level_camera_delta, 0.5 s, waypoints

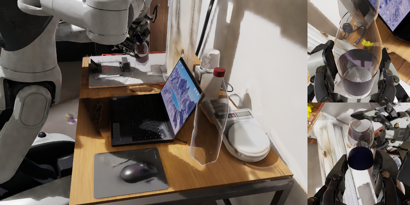R -49 367 1092, 4 82 58, -84 -29 46, 43. L -36 447 1144, 88 24 -41, -47 52 -71, 70. Camera 624, 2 54 84, 100 -3 0

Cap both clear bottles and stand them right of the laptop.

R501509506500500500493 L500501501500500500460
